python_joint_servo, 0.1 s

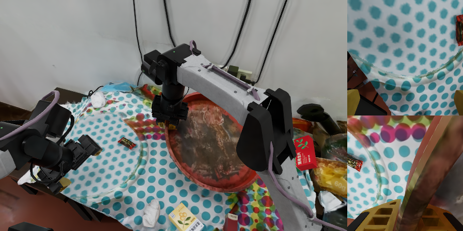R joints 43 133 132 -83 -4 53, 337 18 142, 3 12 -99, -17 -98 -12, 8. L joints -13 58 43 -56 4 -61, 203 250 123, 30 -14 -94, 68 -66 32, 94. Camera -97 -6 674, 66 1 -75, 1 -100 0
right.servo_j([0.743, 2.318, 2.300, -1.456, -0.064, 0.921])
right.gripper.move(0.008)
left.servo_j([-0.233, 1.013, 0.753, -0.983, 0.074, -1.061])
left.gripper.move(0.094)

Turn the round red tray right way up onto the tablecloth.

right.servo_j([0.764, 2.490, 2.354, -1.536, 0.060, 0.946])
right.gripper.move(0.000)
